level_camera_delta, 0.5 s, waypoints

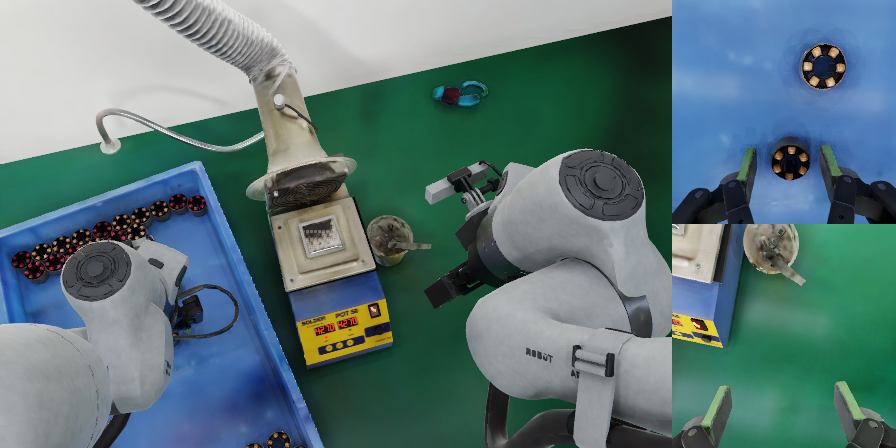R 177 720 337, -11 97 20, 86 -1 51, 90. L -265 871 314, -7 99 15, 91 0 42, 60. Camera 893, 0 86 51, 100 0 0

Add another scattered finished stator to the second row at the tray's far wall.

R500500500500500500501 L499499498500500501460
